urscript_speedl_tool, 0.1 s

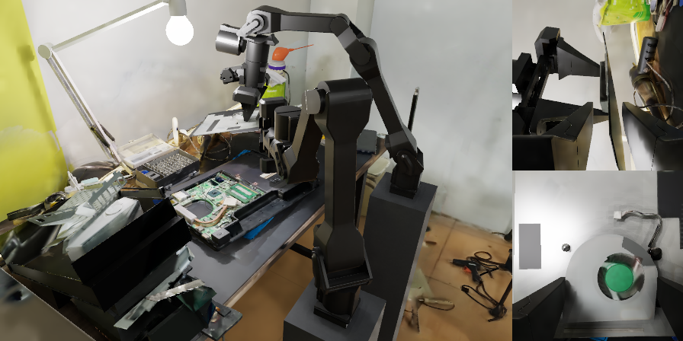R -17 430 1022, -13 99 0, 20 3 98, 62. L 20 433 948, -27 4 96, 1 100 -4, 21. Camera 594, 0 51 86, 100 0 0

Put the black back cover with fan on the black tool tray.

speedl(in_tool([0.000, 0.000, 0.000, 0.00, 0.00, 0.00]), a=5) # right
rq_move(112) # right
speedl(in_tool([0.004, 0.006, -0.045, 0.00, 0.00, 0.00]), a=5) # left
rq_move(149) # left
